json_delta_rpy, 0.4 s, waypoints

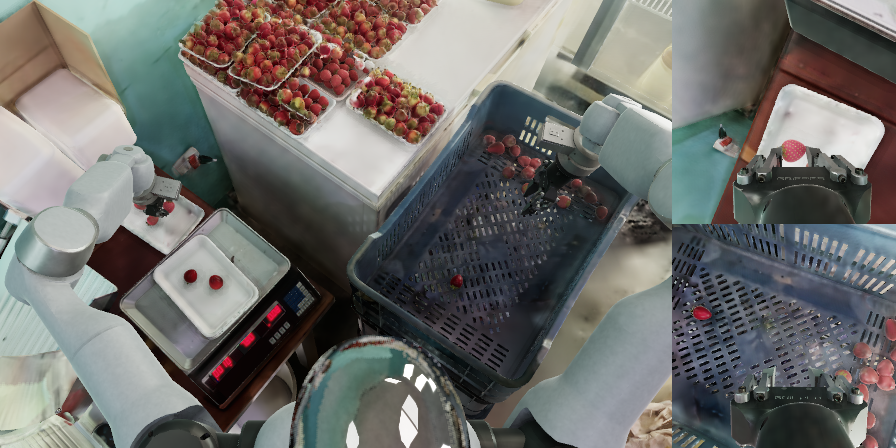R 526 -366 232, 4 20 -98, 96 -28 -2, 43. L 621 469 56, 24 3 -97, -95 21 -23, 31. Camera -30 22 1277, 44 2 -90, 0 -100 -2

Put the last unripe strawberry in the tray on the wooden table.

{"right": {"position": {"x": -0.1, "y": -0.1, "z": 0.1}, "rotation": {"roll": 0.0, "pitch": -0.1, "yaw": -0.1}, "grip": 0.43}, "left": {"position": {"x": 4.1, "y": 6.7, "z": -28.1}, "rotation": {"roll": 0.1, "pitch": -0.4, "yaw": 0.2}, "grip": 0.43}}
